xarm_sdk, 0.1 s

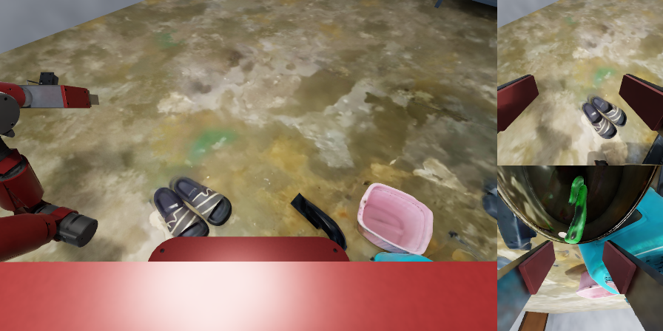R 19 -849 227, 30 12 -94, -34 94 1, 55. L 564 437 608, 73 4 -68, 3 -100 -2, 92. Base. Camera 95 1 1008, 56 0 -83, 0 -100 0
right.set_servo_cartesian([18.9, -849.1, 226.8, 179.1, 19.1, -160.6])
right.set_gripper_position(505)
left.set_servo_cartesian([564.1, 437.4, 607.9, -178.0, -47.3, 0.0])
left.set_gripper_position(846)
base.move(0.0, 0.0, 0.0)

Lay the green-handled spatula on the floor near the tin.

right.set_servo_cartesian([-5.8, -861.1, 212.6, 179.8, 20.0, -165.7])
right.set_gripper_position(507)
left.set_servo_cartesian([564.1, 437.4, 608.0, -178.0, -47.3, 0.0])
base.move(0.0, 0.0, -0.1)
